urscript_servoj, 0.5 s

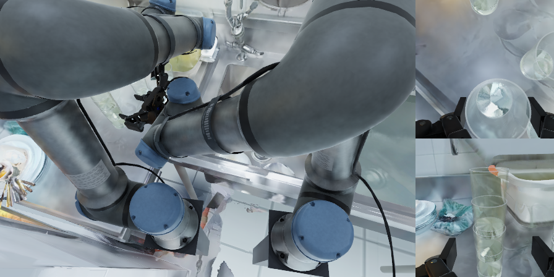R joints -18 -106 -119 -143 -91 179, 322 385 171, 29 95 -15, 96 -29 0, 81. L joints 85 -78 111 -109 -74 -132, 474 343 116, -18 29 -94, 83 56 1, 68. Camera -105 7 764, 48 14 -86, 15 -99 -7
servoj([-0.3203, -1.8443, -2.0830, -2.4972, -1.5954, 3.1257]) # right
rq_move(19) # right
servoj([1.4758, -1.3699, 1.9366, -1.9097, -1.3000, -2.2994]) # left
rq_move(58) # left

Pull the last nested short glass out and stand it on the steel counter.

rq_move(17) # right
servoj([1.4749, -1.3555, 1.9477, -1.9257, -1.3009, -2.3290]) # left
rq_move(174) # left
